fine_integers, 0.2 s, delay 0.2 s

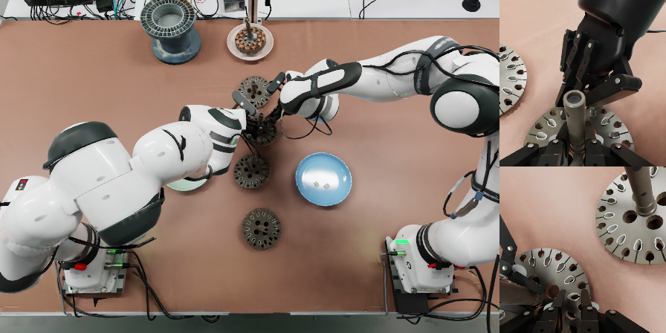R 464 -46 33, -1 51 -86, 83 -47 -29, 20. L 428 -15 55, 31 -63 -71, -80 -57 16, 18. Camera -93 25 1043, 34 0 -94, 0 -100 0
46367,-4591,3262,-23278,-12580,-3319,1969,42771,-1508,5499,22877,-10819,8207,1812

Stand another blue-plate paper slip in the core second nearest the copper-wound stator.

47238,-5891,7583,-23250,-12661,-3289,1991,42883,-1536,5376,22877,-10819,8207,3118
